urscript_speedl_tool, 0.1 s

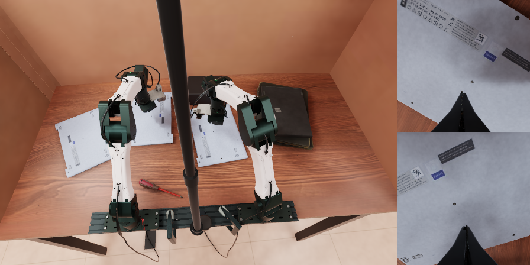R 68 833 597, 2 100 3, 22 -4 97, 0. L -255 839 686, 0 98 18, 54 15 -83, 0. Camera 906, -1 84 55, 100 2 0

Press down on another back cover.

speedl(in_tool([0.000, -0.005, 0.001, 0.06, 0.02, 0.00]), a=5) # right
rq_move(255) # right
speedl(in_tool([0.000, 0.000, 0.000, 0.00, 0.00, 0.00]), a=5) # left
rq_move(255) # left
